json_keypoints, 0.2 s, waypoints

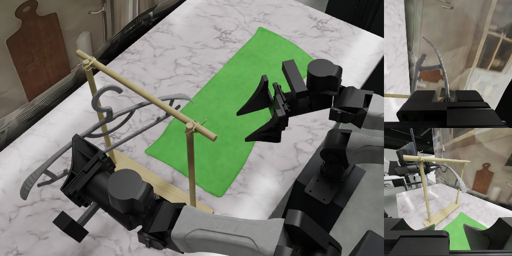R 207 -81 200, 66 74 -12, 75 -67 1, 74. L 396 236 331, 100 -2 4, -3 20 98, 8. Camera -77 499 1021, 37 -48 -80, -79 -61 0
{"right": {"points": [127.3, -169.8, 214.7, 171.6, -49.8, 199.2, 241.8, -112.3, 200.6]}, "left": {"points": [276.2, 238.4, 326.1, 395.6, 239.1, 344.4, 396.6, 233.6, 316.9]}}

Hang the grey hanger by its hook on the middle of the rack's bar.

{"right": {"points": [127.2, -169.7, 214.6, 171.8, -49.9, 199.1, 241.6, -112.2, 200.5]}, "left": {"points": [275.8, 225.6, 318.4, 395.5, 230.7, 330.5, 396.0, 226.2, 311.1]}}
